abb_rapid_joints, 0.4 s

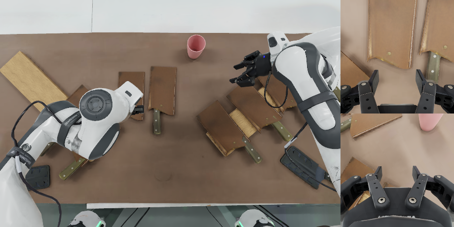R joints 8 24 -8 -92 39 114 -80, 677 -263 141, 3 54 -84, 91 -37 -20, 64. L joints -20 5 -11 -116 5 126 -33, 534 158 124, 9 1 -100, 4 -100 -1, 63. Camera 436 -8 860, 12 0 -99, -1 -100 0
T_ROB_R: MoveAbsJ [7.5,23.7,-8.1,-92.5,39.4,114.0,-79.8], vmax, fine, tool0;
T_ROB_R: g_MoveTo 63.8;
T_ROB_L: MoveAbsJ [-20.5,5.2,-11.1,-116.1,5.0,126.3,-32.9], vmax, fine, tool0;
T_ROB_L: g_MoveTo 63.1;

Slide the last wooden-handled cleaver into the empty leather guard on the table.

T_ROB_R: MoveAbsJ [5.4,22.1,-9.6,-94.5,37.0,114.2,-78.9], vmax, fine, tool0;
T_ROB_R: g_MoveTo 63.5;
T_ROB_L: g_MoveTo 63.4;
